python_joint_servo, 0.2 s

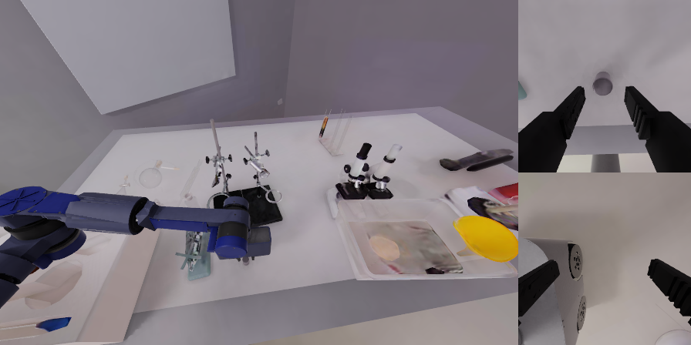R joints -96 78 100 -102 20 48 -9, 252 -423 -330, 19 0 -98, -1 -100 0, 82. L joints -33 90 10 -89 -84 80 -95, 518 49 52, 0 0 -100, 8 -100 0, 37. Base. Camera 327 0 623, 71 1 -71, 0 -100 -1
right.servo_j([-1.672, 1.367, 1.746, -1.785, 0.348, 0.832, -0.158])
right.gripper.move(0.082)
left.servo_j([-0.584, 1.569, 0.172, -1.556, -1.458, 1.395, -1.659])
left.gripper.move(0.037)
base.move(0.000, 0.000, 0.000)

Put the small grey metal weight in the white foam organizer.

left.servo_j([-0.561, 1.567, 0.192, -1.547, -1.439, 1.375, -1.653])
left.gripper.move(0.038)
